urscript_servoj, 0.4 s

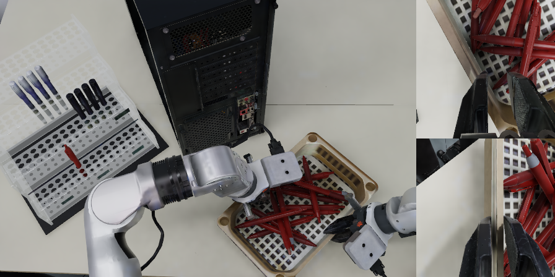R joints -57 -81 73 19 14 -63 49, 223 -161 76, -5 65 -76, 61 62 49, 9. L joints -108 35 -79 5 -96 70 -3, 282 -31 124, 15 -33 -93, -95 -32 -5, 18. Camera 20 3 868, 45 8 -89, 5 -100 -7
servoj([-0.9936, -1.4087, 1.2688, 0.3326, 0.2358, -1.1029, 0.8618]) # right
rq_move(228) # right
servoj([-1.8921, 0.6027, -1.3708, 0.0909, -1.6840, 1.2213, -0.0448]) # left
rq_move(199) # left

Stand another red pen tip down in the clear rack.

servoj([-0.9930, -1.4082, 1.2686, 0.3318, 0.2357, -1.1040, 0.8618]) # right
rq_move(255) # right
servoj([-2.0512, 0.2893, -1.4155, 0.3723, -1.6665, 1.3652, -0.2249]) # left
rq_move(200) # left
